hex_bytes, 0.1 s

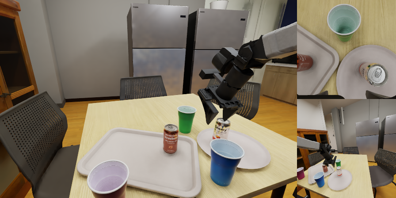R 250 242 471, -18 86 47, 94 0 35, 74. Camera 385, 0 32 95, 100 0 0

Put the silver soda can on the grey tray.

7F98617F67E9807827015
